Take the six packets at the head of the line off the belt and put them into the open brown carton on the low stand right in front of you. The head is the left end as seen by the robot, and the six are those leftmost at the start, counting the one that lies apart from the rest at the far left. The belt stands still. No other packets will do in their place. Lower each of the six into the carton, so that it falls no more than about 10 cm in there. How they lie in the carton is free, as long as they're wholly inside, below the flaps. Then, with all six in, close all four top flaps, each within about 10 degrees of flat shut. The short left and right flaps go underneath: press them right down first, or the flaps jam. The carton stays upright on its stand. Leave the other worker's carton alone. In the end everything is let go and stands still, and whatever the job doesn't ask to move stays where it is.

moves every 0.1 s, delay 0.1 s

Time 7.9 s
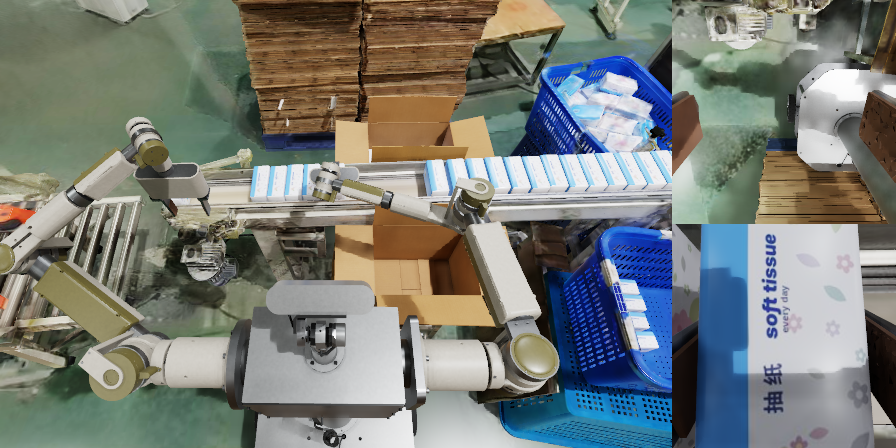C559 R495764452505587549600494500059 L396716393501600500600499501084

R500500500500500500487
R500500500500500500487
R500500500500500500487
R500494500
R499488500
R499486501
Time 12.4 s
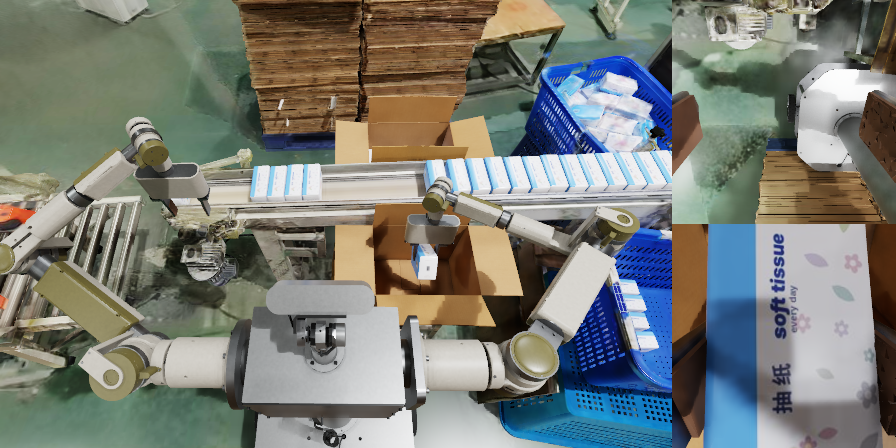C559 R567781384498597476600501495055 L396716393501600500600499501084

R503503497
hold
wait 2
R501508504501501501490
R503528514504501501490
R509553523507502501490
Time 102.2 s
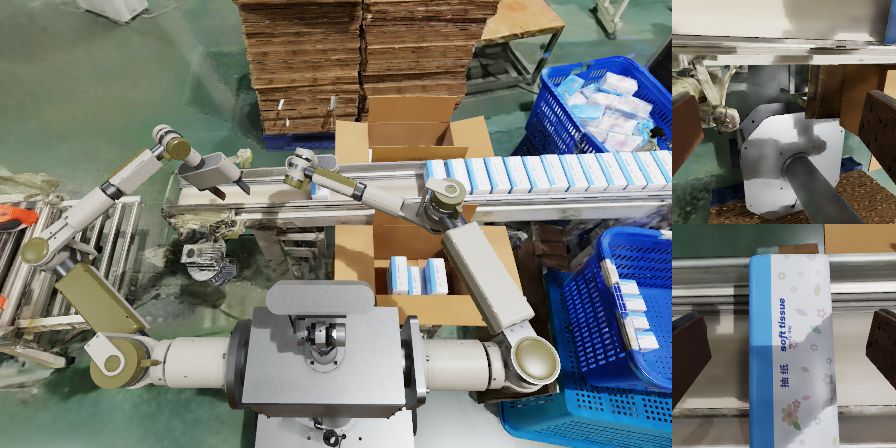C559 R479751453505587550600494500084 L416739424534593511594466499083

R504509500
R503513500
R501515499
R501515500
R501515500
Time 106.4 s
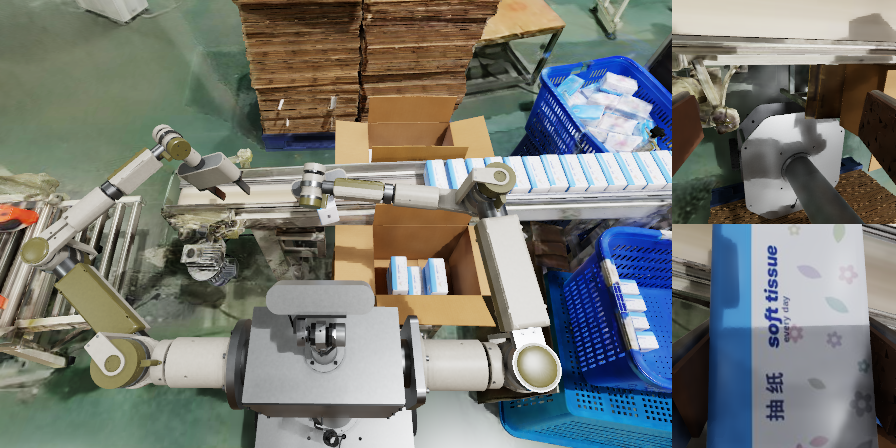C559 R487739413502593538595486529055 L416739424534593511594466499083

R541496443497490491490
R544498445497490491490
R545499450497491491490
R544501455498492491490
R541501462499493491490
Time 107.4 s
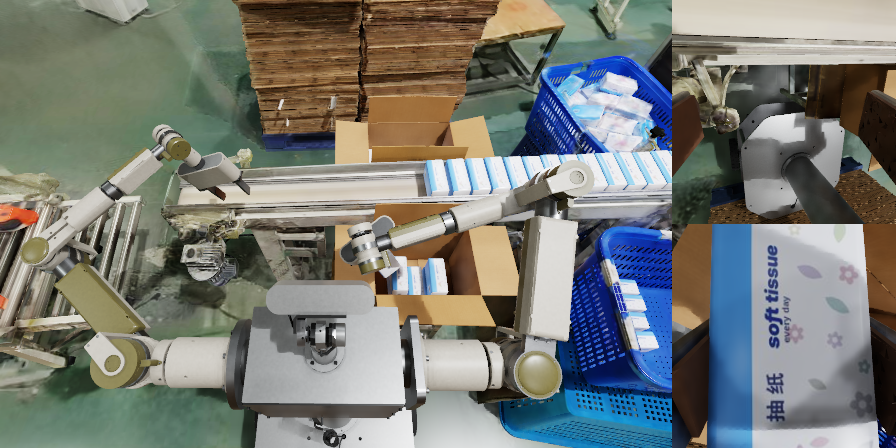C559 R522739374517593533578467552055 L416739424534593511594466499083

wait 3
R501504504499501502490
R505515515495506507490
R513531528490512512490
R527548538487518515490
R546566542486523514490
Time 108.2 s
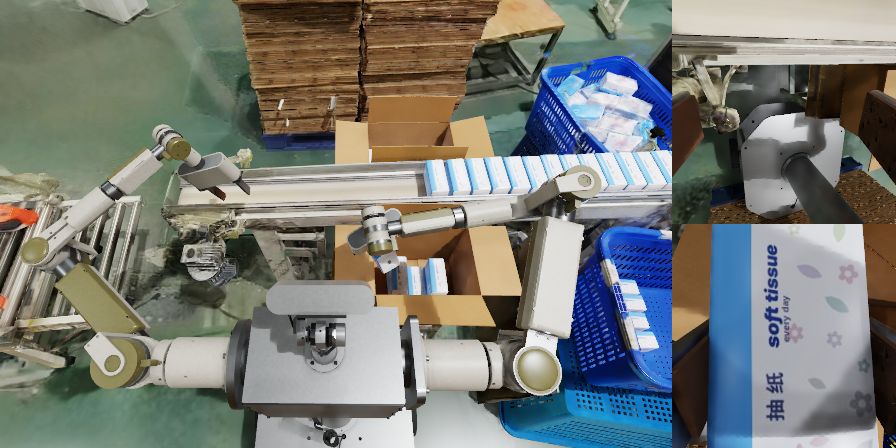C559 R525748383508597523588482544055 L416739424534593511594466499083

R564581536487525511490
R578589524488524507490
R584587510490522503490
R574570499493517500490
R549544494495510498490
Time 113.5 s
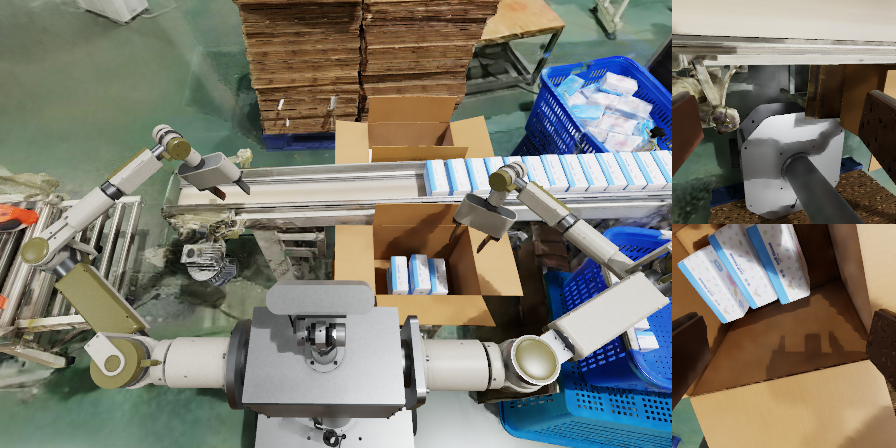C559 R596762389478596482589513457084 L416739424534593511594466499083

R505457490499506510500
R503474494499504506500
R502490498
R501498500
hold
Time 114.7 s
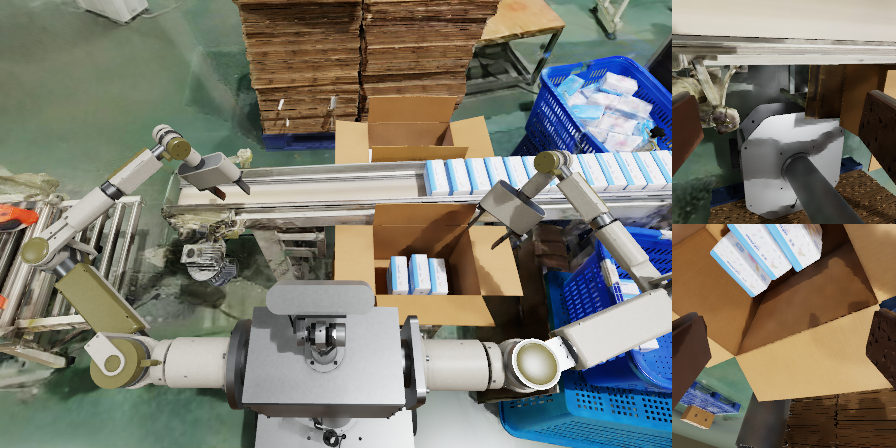C559 R605751389457588480574521436084 L416739424534593511594466499083

R551539510484529507500
R557542504484529506500
R560544498484529505500
R559542493486528503500
R553535489488523502500
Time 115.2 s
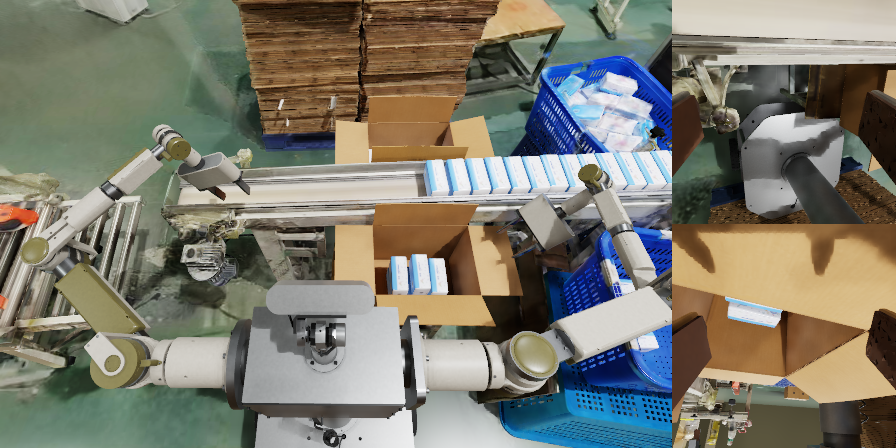C559 R634772392437576485528504404084 L416739424534593511594466499083

R542526489491517501500
R524516493495510500500
R509507496498504500500
R502502499
hold
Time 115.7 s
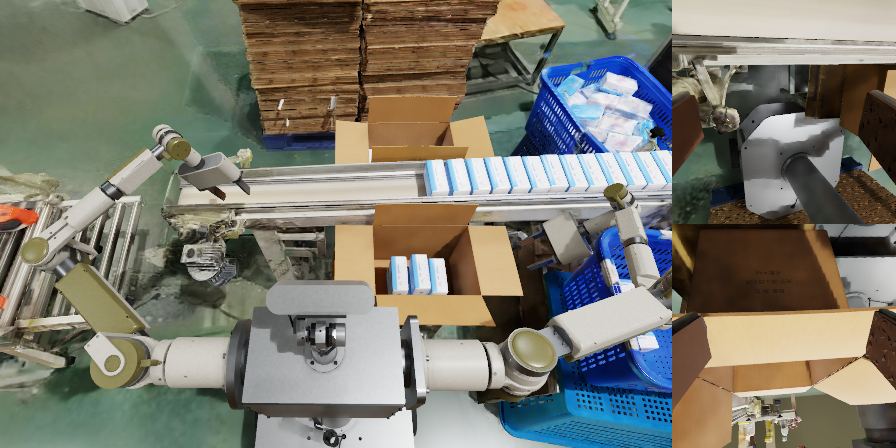C559 R650782388433574491506493400084 L416739424534593511594466499083

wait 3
L506507500500500499500
L524527498500500498500
L548551491500500496500
L569568479499502493500
L585573463498503490500
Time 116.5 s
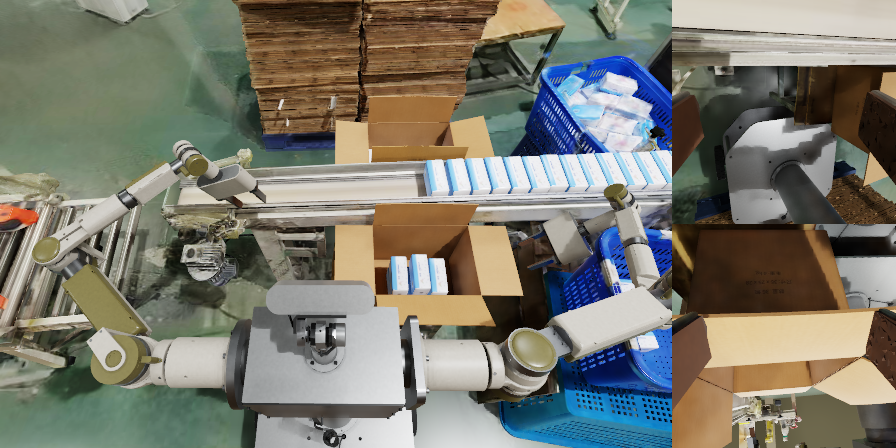C559 R650782388433574491506493400084 L431754422540591512592460499083

L595568447496504486500
L594554435495504484500
L584536431494504483500
L565520439494504485500
L538510461495502491500
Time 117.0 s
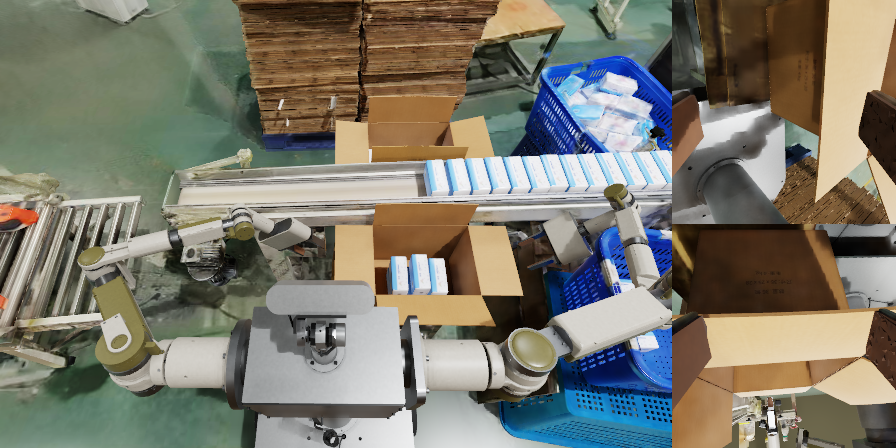C559 R650782388433574491506493400084 L481781390566575502575434499083

L513503484498501497500
L503501497
hold
hold
hold
R500505500500500500460 L500506500500500500460
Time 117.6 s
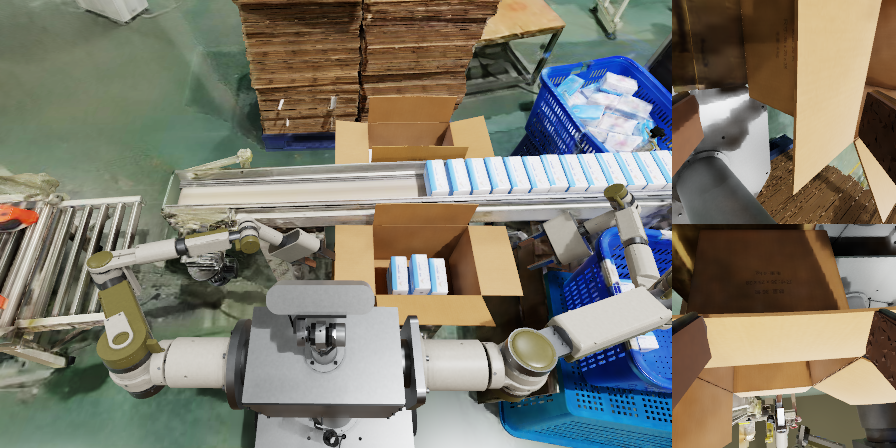C559 R650782388433574491506493400084 L484782386568573499573432499083

R500511501500500500460 L500512501500500500460
R500514501500500500460 L500514501500500500460
R500511501500500500460 L500511501500500500460
R499511501500500500469 L500511500500500500469
R499513501500500500486 L501513501500500500487
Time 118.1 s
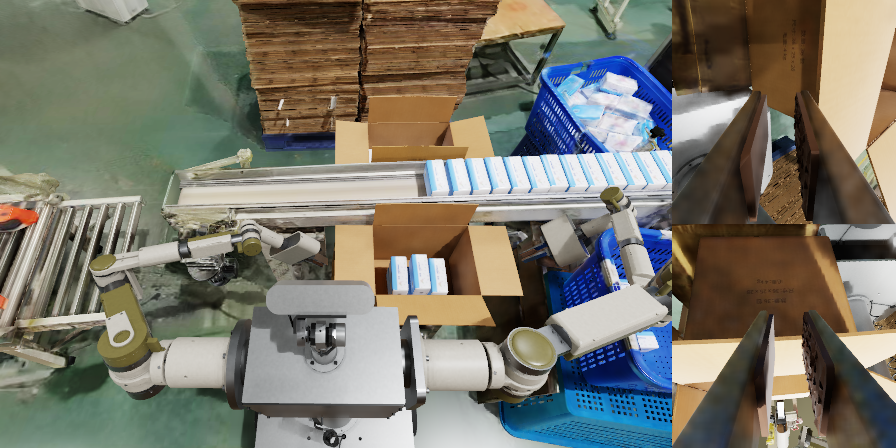C559 R650788388434574491505493400000 L484788386568573500573432499000

R499513501 L501514501
R499510501 L501510500
R497510500 L504509500
R495511500 L508510500
R494512499 L509510499
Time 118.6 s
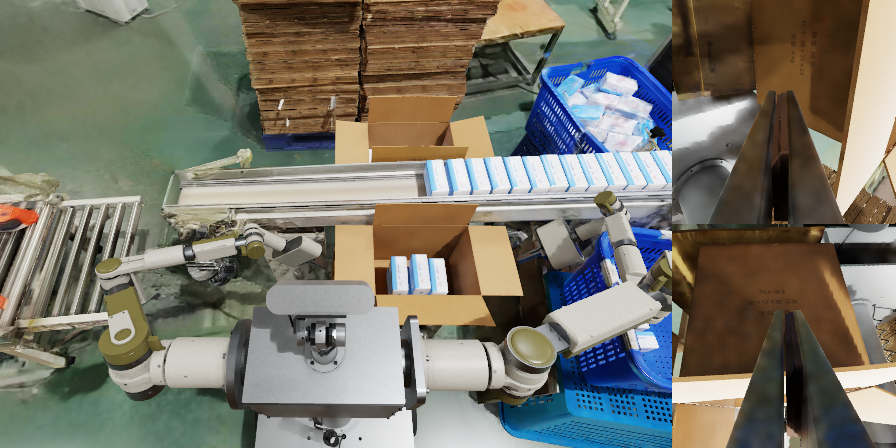C559 R649793389434574491505493400000 L486794387568573500573432499000

R496510499 L507508499
R493506500 L509506500
R488505500 L512506500
R487505499 L513506499
R492503499 L509504499
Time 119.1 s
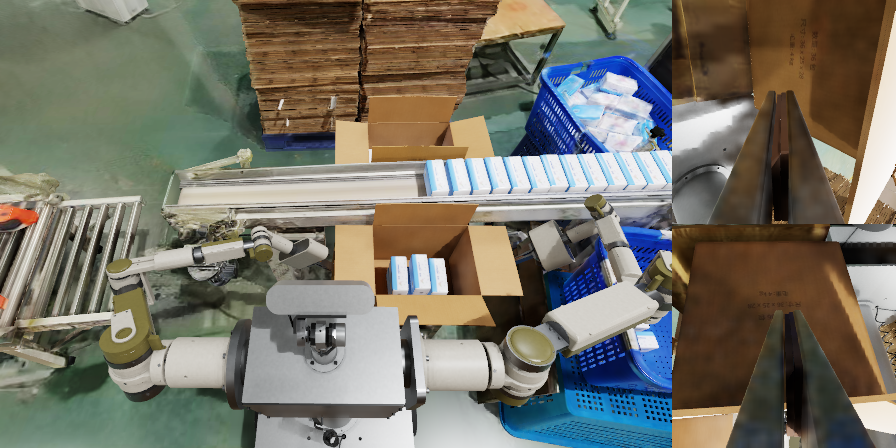C559 R644798389434574491506493400000 L491798387568573500573432499000

R492498499 L509499499
R489494500 L512495500
R489492500 L513494500
R494495500 L507496500
R495493500 L506494499
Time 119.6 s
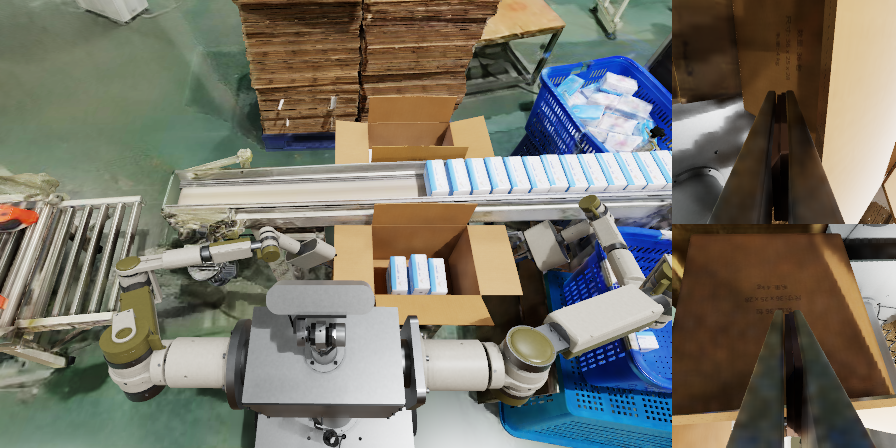C559 R640796389434574491505493400000 L496797386568573499573432499000

R493490500 L507490500
R493488500 L507488500
R495491500 L506491500
R496491500 L505490500
R495489500 L505488500
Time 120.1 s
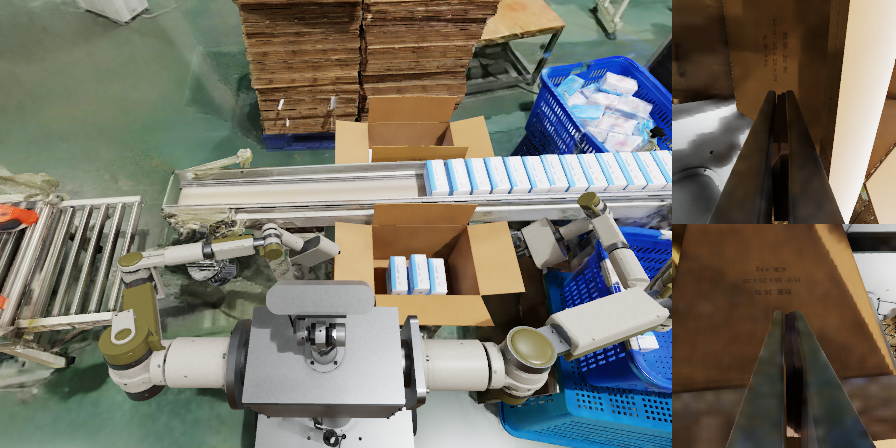C559 R637791389434574491506493400000 L499792387568574500574432499000

R494487501 L506487500
R496490501 L504490500
R495491500 L505491500
R493490500 L507489500
R492489500 L508488500
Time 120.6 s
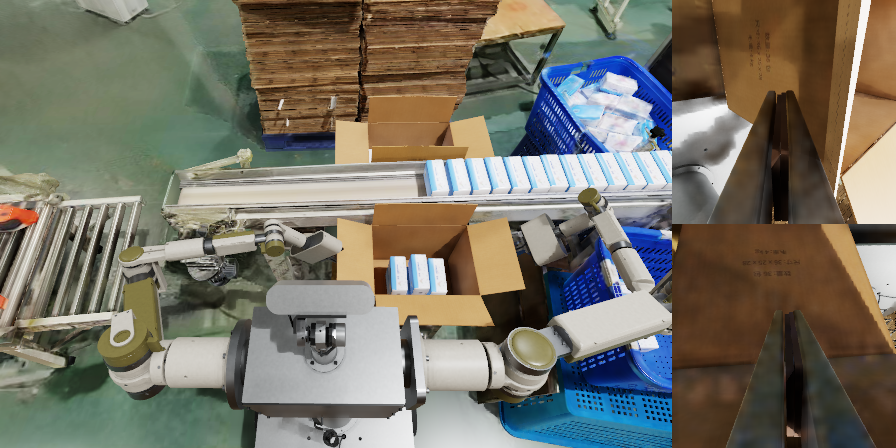C559 R634786389434574491506493400000 L502786387568573500573432499000

R494491500 L507491500
R494492500 L507491500
R492490500 L508490500
R491489501 L509489500
R494492501 L507491500
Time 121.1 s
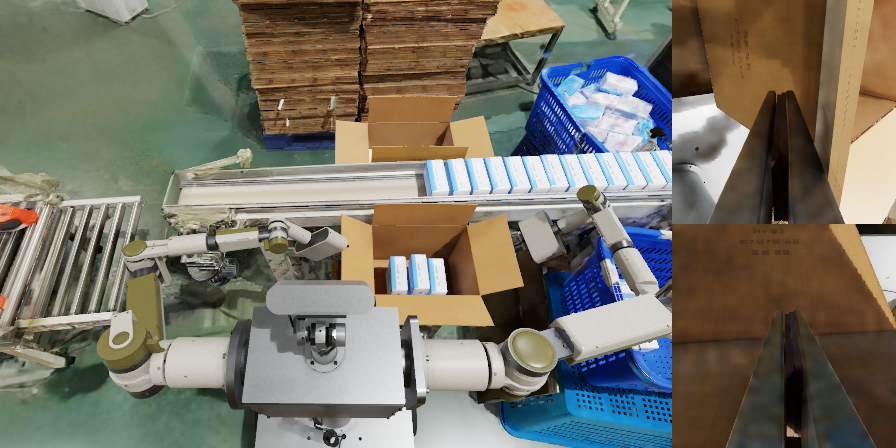C559 R630781389433574491506493400000 L506781386568573500573432499000

R493493500 L508492500
R490493500 L510492500
R489492500 L511491500
R492493500 L509493500
R492494500 L509494500
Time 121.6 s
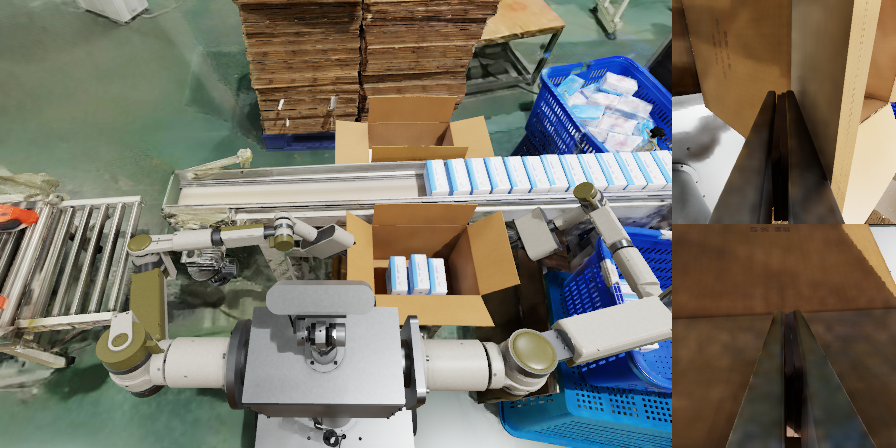C559 R625776389433574491506493400000 L511776386568573500573432499000

R489494500 L511493499
R488493500 L512492499
R491494500 L509494500
R491495500 L510495500
R489495500 L512495500
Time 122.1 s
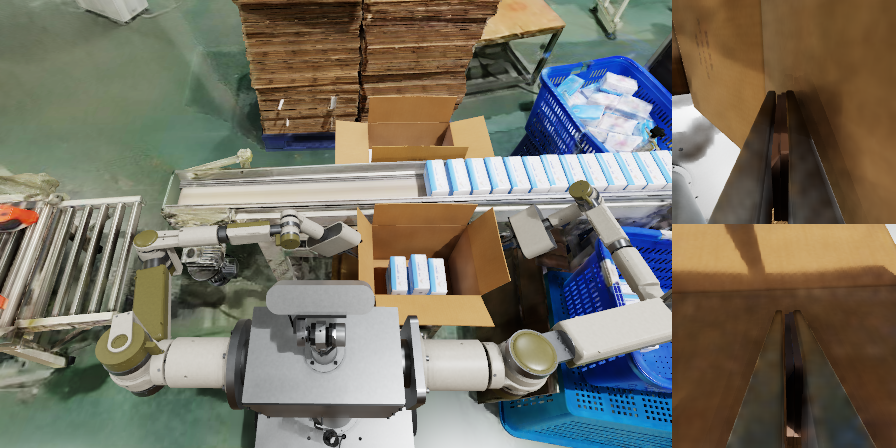C559 R620774389433574491506493400000 L516773386568573500573432499000

R488495500 L513494499
R491496500 L510495499
R490497500 L511497500
R488498500 L513498500
R487498500 L514497499
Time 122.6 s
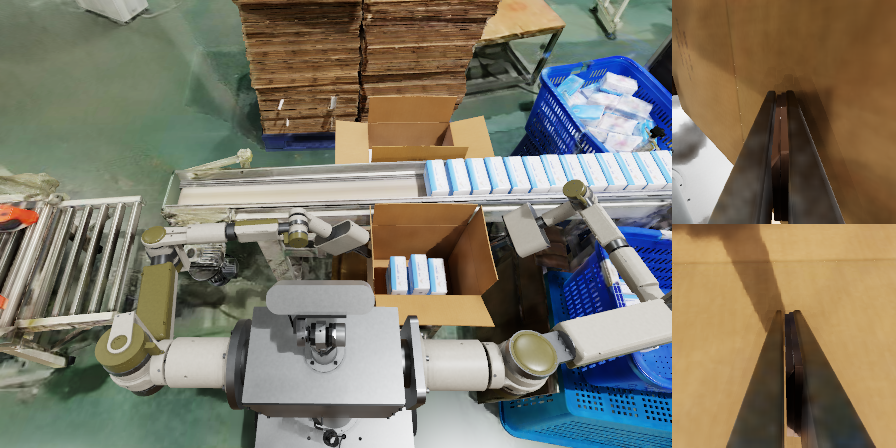C559 R614772389433574491506493400000 L522771386568573500573432499000

R490498500 L511498499
R490499500 L511500500
R487501500 L513501500
R486501500 L514501499
R490501499 L511501499
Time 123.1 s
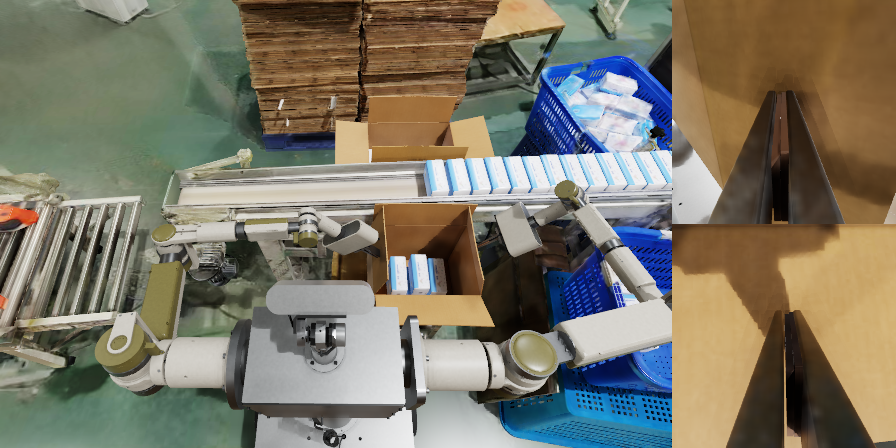C559 R608771390433574492505493400000 L529770386568573500573432499000

R490502500 L511502499
R488503500 L512503499
R487504500 L514503499
R490503499 L511503499
R490504499 L510504499
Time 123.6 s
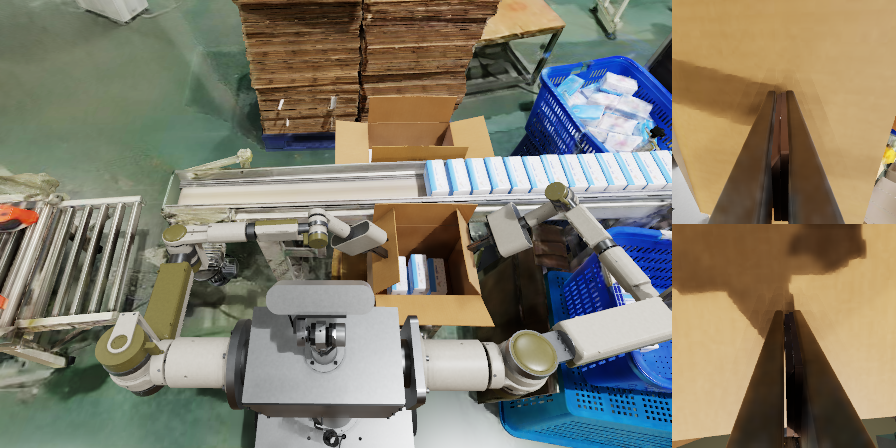C559 R602772390433574492505494400000 L535772386568573500573432499000

R489505500 L512506500
R488506500 L513506499
R490505500 L510504499
R491505499 L509505499
R490507499 L511508500
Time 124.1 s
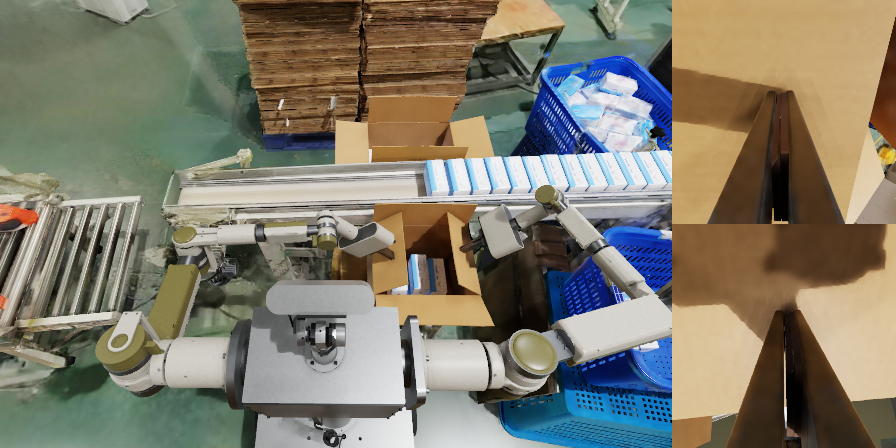C559 R596775390433574492505494400000 L540774386568573500573432499000

R489508500 L512509499
R491506500 L509506499
R492507499 L508507499
R492510499 L509510500
R491511499 L509510499
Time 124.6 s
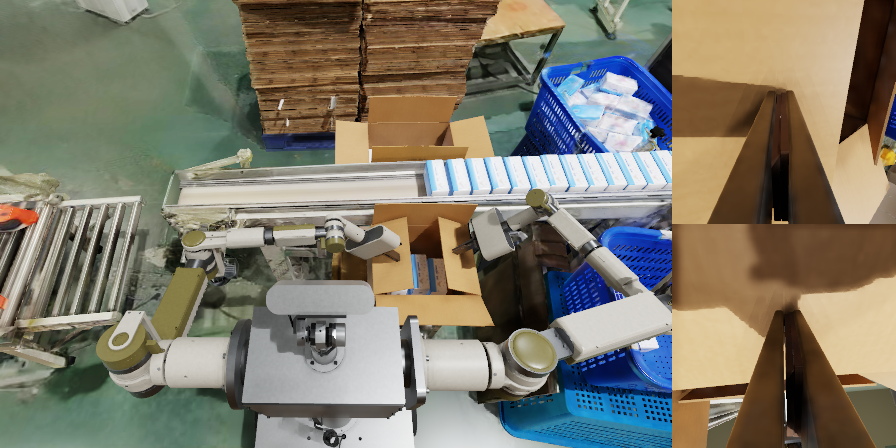C559 R591779390433574492505494400000 L545778386568573500573432499000

R493508500 L507508499
R494508499 L506509499
R494510500 L505511499
R494511500 L505511499
R494510499 L505510500
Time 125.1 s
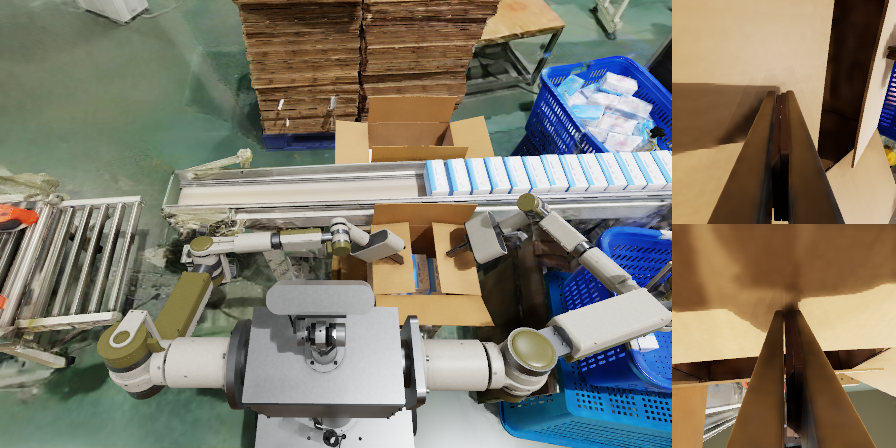C559 R587784390433574491505493400000 L549784386568573500573432499000

R497507499 L503507500
R499505500 L500505500
R500504500 L500504500
R500503500 L500504500
R500503500 L500503500
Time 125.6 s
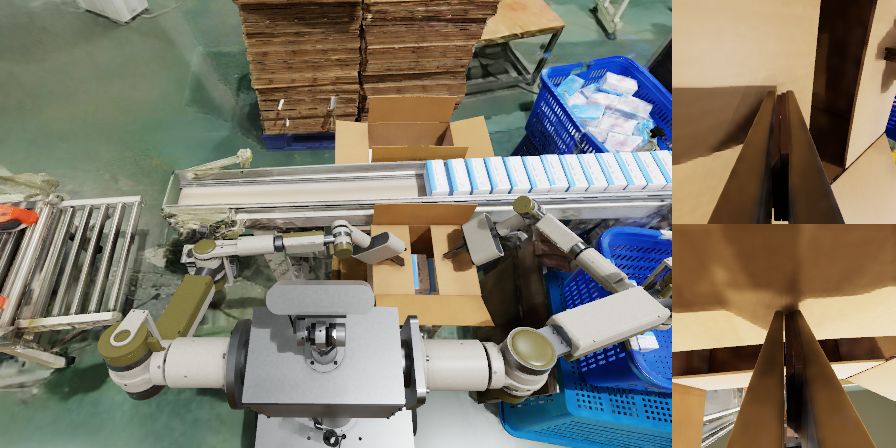C559 R586786390433574491505493400000 L550787386568573500573432499000

R500503500 L500502499
R500497499 L500496500
R500491500 L500489500
R500487500 L500486500
R500486501 L500486500
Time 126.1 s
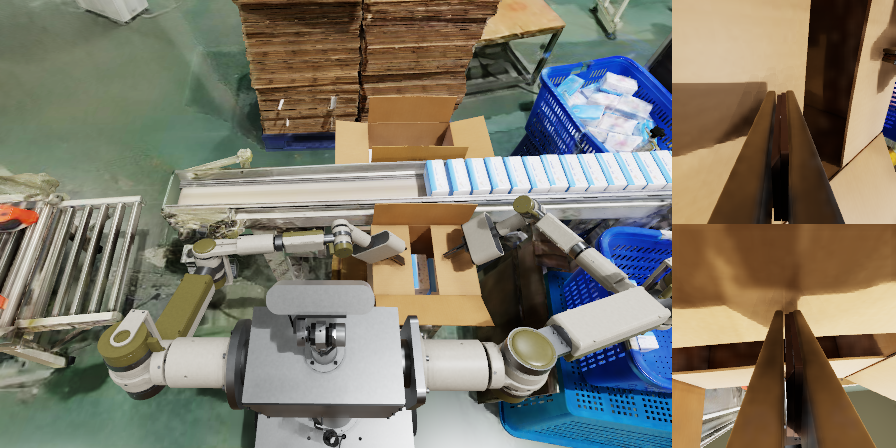C559 R586785390433574491506493400000 L550785386568573500573432499000

R500486501 L500486500
R500490500 L500490501
R500495500 L500496501
hold
hold
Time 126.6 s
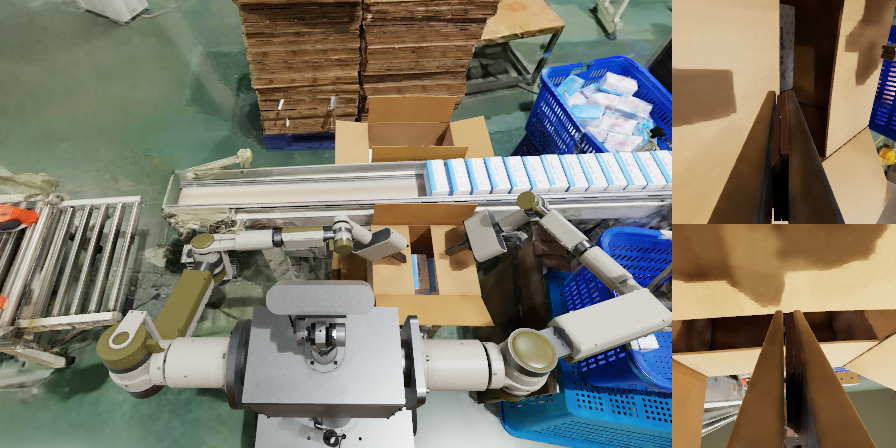C559 R586780390433574491506493400000 L550780385568573500573432499000

hold
R499497503500500497500 L496500495497498500500
R498493505500500494500 L492500491495496499500
R497491506500499493500 L490501491494496499500
R497493504500499496500 L493501494496498499500
R497493505500500496500 L494501494496498499500
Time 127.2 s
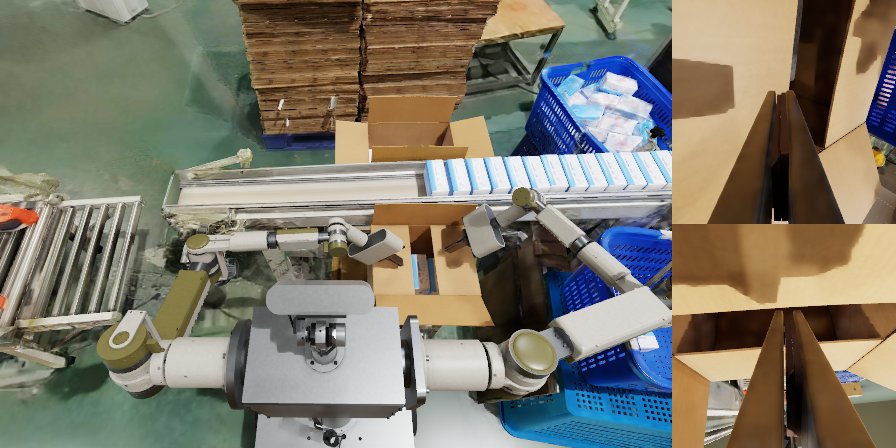C559 R586777392439579491505492400000 L547780382569572498572431507000

R498492506500500493500 L491501491494496499500
R496491506500499493500 L490501491494496499500
R497494505500499496500 L493502494497498499500
R497494505500500496500 L494501494497498499500
R498492505500500494500 L492501491494496499500
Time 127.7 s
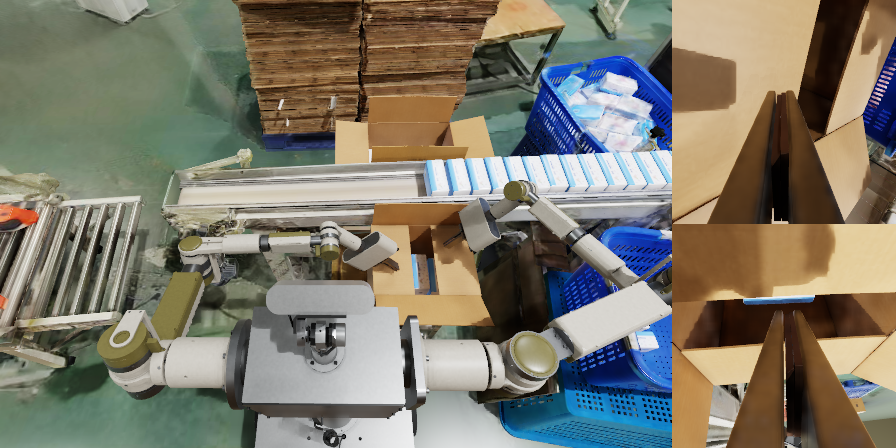C559 R585774394447584490505491401000 L543780378570571495571431516000

R497491506500499493500 L490501490494496499500
R497494505500500496500 L493501494496498499500
R497493505500500496500 L493501494496498499500
R498492505500500494500 L491501491495496499500
R496491507500499493500 L490502490494496499500
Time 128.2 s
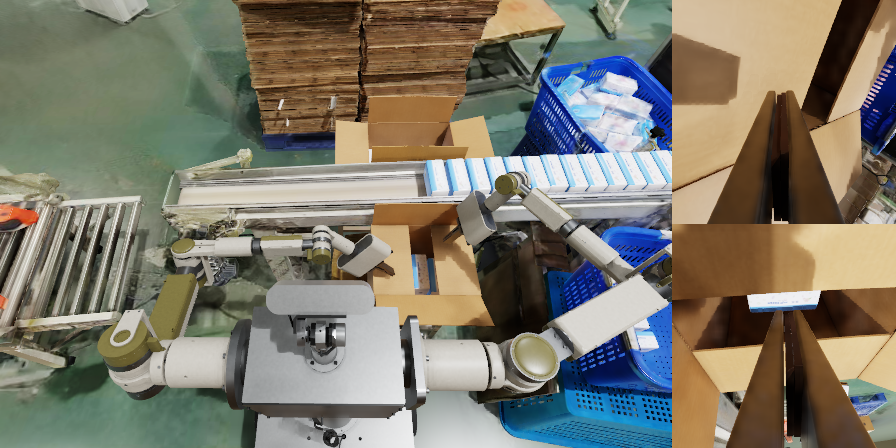C559 R584770397458590489503489401000 L538781373572569493567432529000

R497494505500499495500 L493502494496498500500
R497494504500499496500 L493501495496497500500
R497492505500500494500 L492500491494496499500
R496490507500500493500 L490501490494497498500
R497493505500499496500 L493501494496498499500
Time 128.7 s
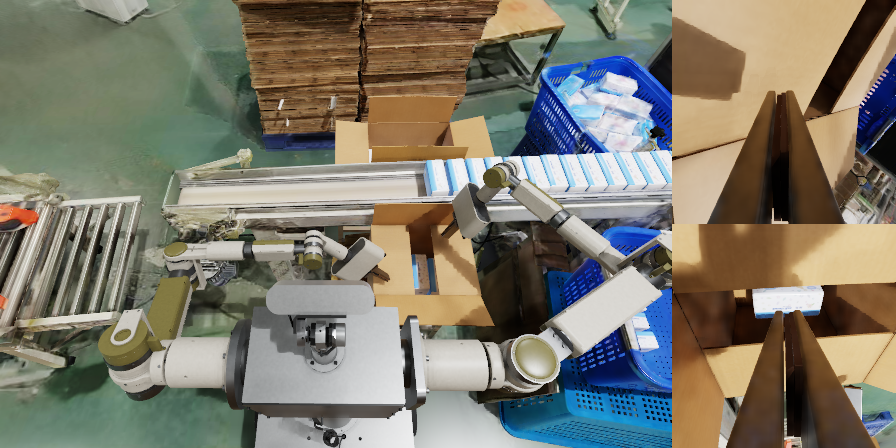C559 R582766399467594488503488401000 L535781369574567490565434538000

R497494505500499496500 L493502494496497500500
R498492505500500493500 L492501491495496499500
R496491506500500493500 L490501490494496499500
R497494504500499496500 L493501494496498499500
R498494505500499497500 L494501494496498499500
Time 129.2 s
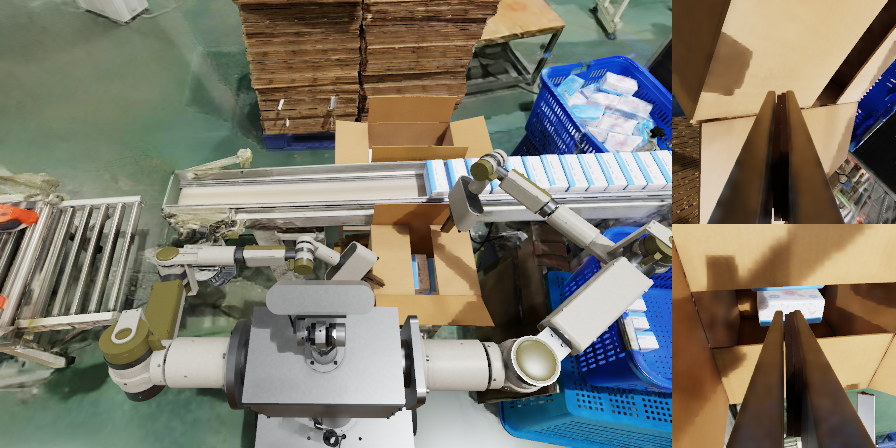C559 R581762402477596487502487401000 L530782365575565489561437548000

R498493507500500496500 L491502491494496499500
R497492508500500496500 L490502491494496499500
R498494505 L493501494497498499500
R499494505 L493501493496498499500
R500493508 L491501491494496499500
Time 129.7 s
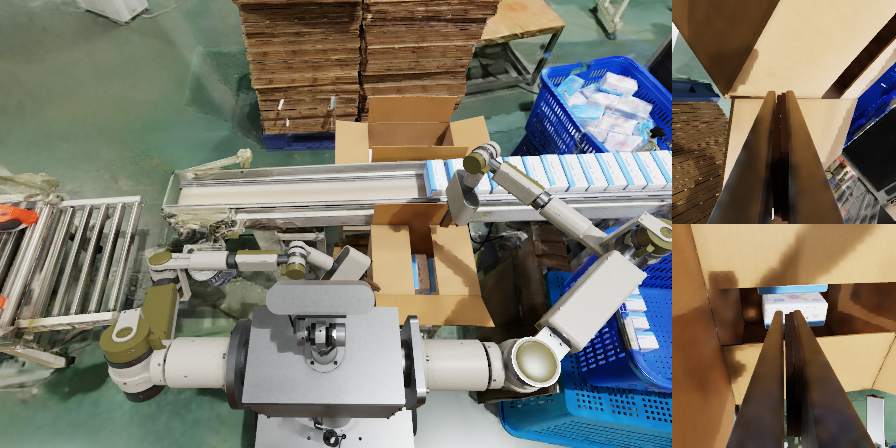C559 R581759405482598487502487401000 L526782361577562487557441557000

R499493509 L490502490494496499500
R499496506 L494501494496498499500
R500495506 L494501493496498499500
R500493508 L493502490496497499500
R499492509 L492502489495496499500
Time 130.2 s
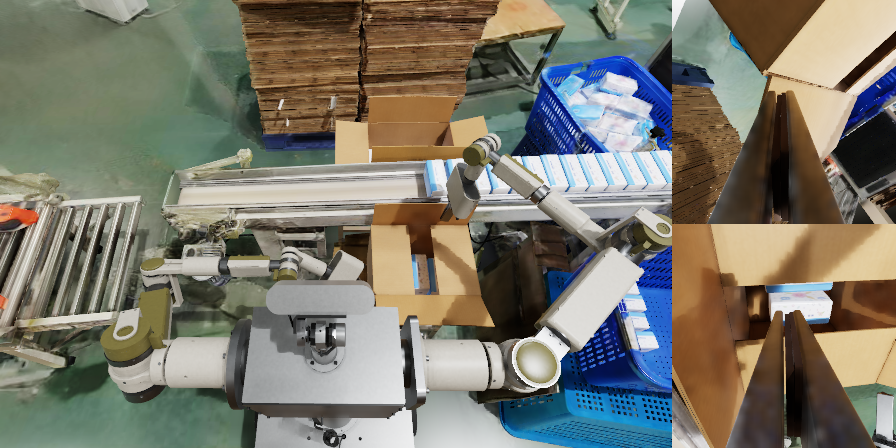C559 R581756409482598487501487401000 L522783356579559486552446566000

R499495505 L495501493497498500500
R500495505 L498503493
R500494508 L500503488
R499493509 L500503486
R499495506 L500502491
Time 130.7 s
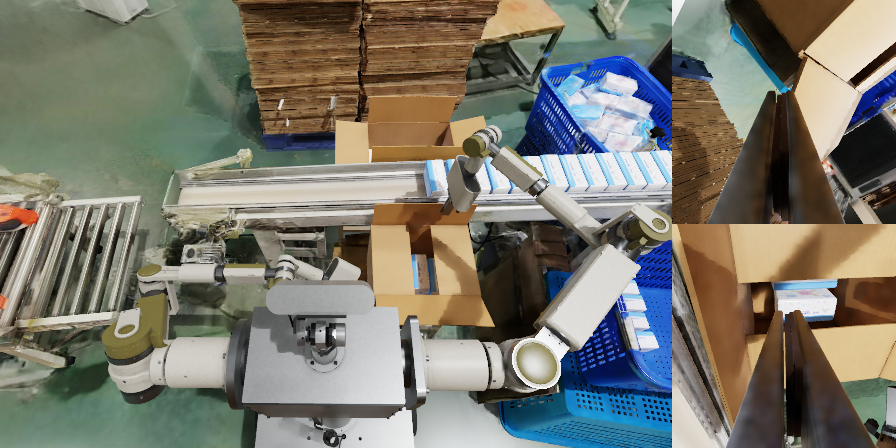C559 R581753413482598487501487401000 L521784351580559486551447568000

R500497507 L501502491
R500497509 L501503488
R500497510 L500503486
R499499507 L500502490
R499499507 L500502490
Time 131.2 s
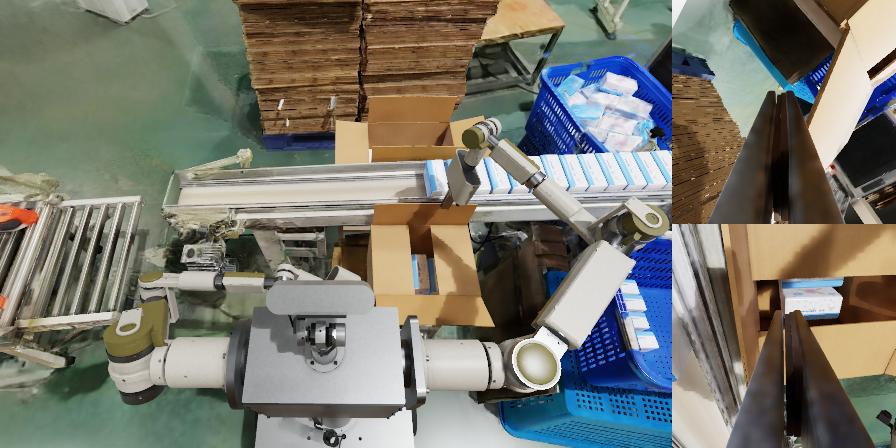C559 R581751417482598487501487401000 L521785345580559486551447568000

R500499510 L500503488
R500499511 L501503486
R499500507 L501502491
R499500508 L504503493
R500500512 L508505492
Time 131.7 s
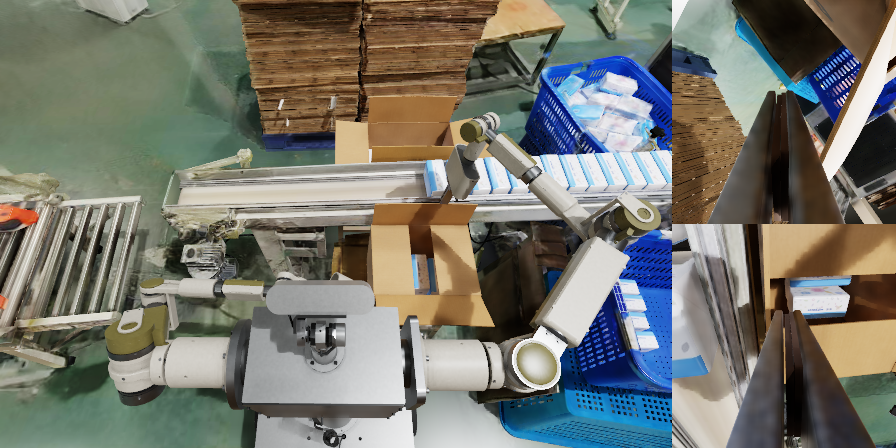C559 R581750422482598487501487401000 L521787340580559486551447568000

R499500511 L508504492
R499504508 L509503495
R500508506 L512505498
R500510506 L514505498
R500507504 L509503498
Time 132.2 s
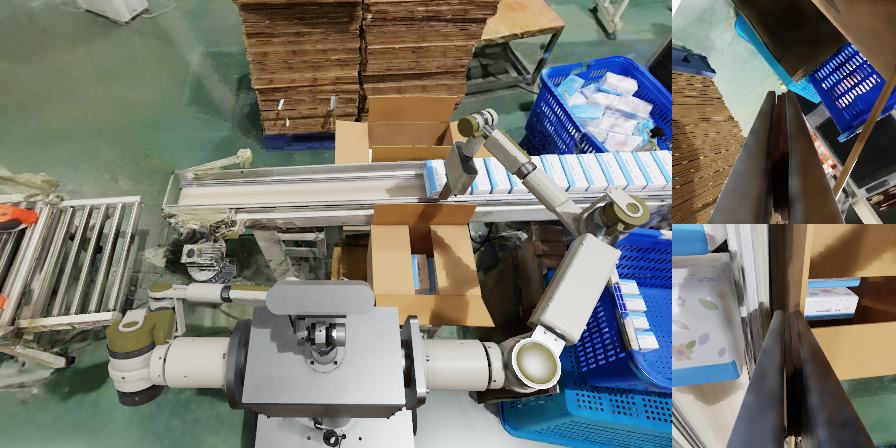C559 R581753426482598487501487401000 L526789338580559486551447568000

R499508501 L508499499
R500512501 L510497500
R500511500 L508497500
R500509497 L503493502
R500509495 L501489504
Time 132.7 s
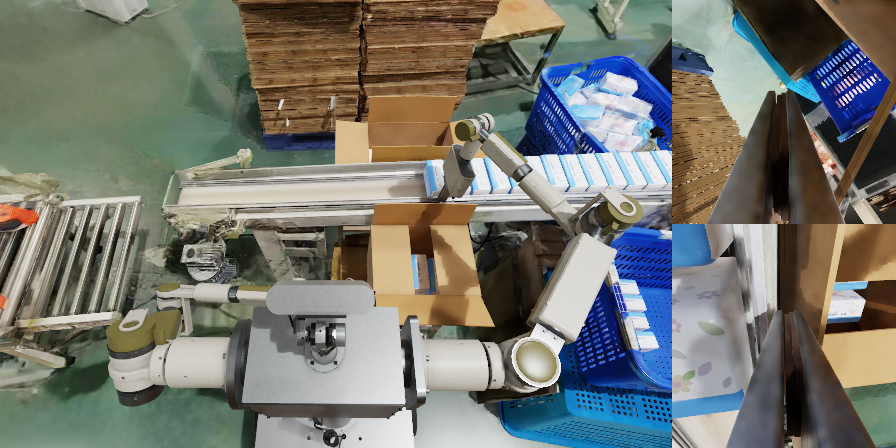C559 R581758427482598487502487401000 L530788337580559486551448568000

R500509495 L501487504
R500506497 L500491502
R500506495 L500491504
R500507493 L500489506
R501508492 L500487507
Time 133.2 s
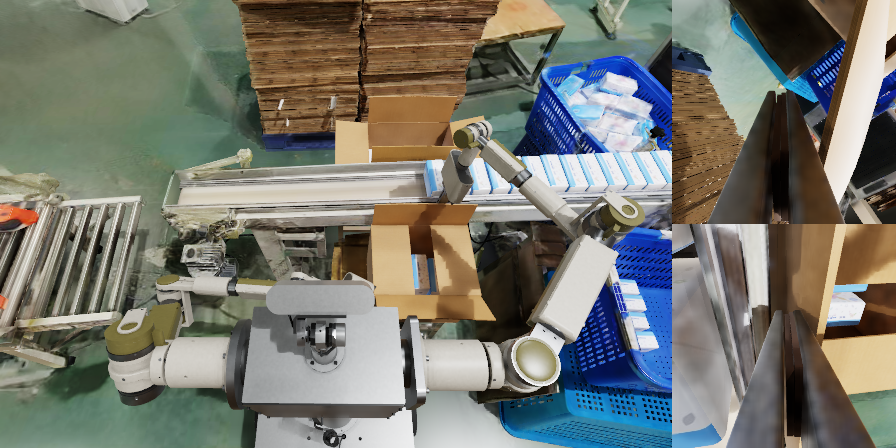C559 R581761425483598487502487401000 L530783340580559486551448568000

R501505494 L500492505
R500505494 L500493506
R500506492 L500491509
R500507491 L501491511
R500505494 L500494507
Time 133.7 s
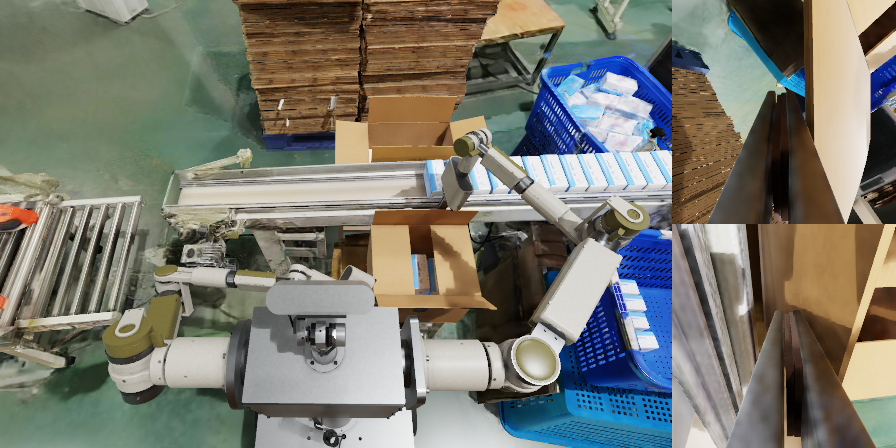C559 R581765421483598487502487401000 L530778343580559486551448569000

R501503493 L500494508
R501502491 L500493511
R500503489 L500492512
R500502493 L500495508
R501502493 L500497508
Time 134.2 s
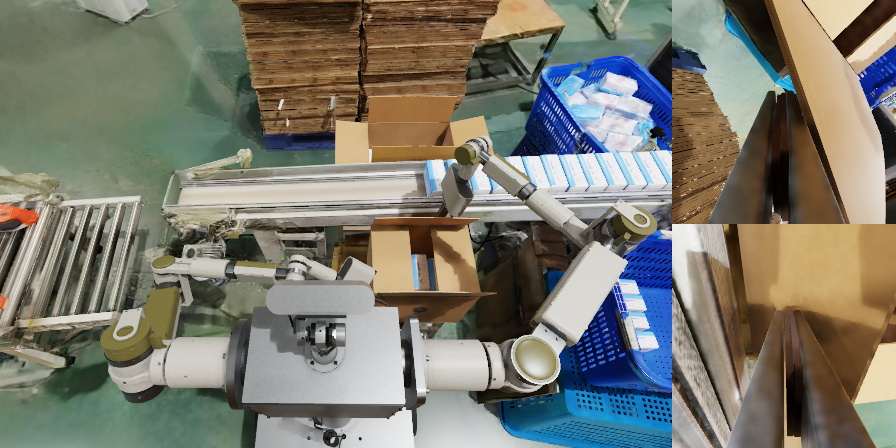C559 R581766416483598487502487401000 L531774348580559486551448568000

R500504491 L500496512
R500504490 L500495514
R500502493 L500497509
R501504493 L500498509
R500506492 L500498512
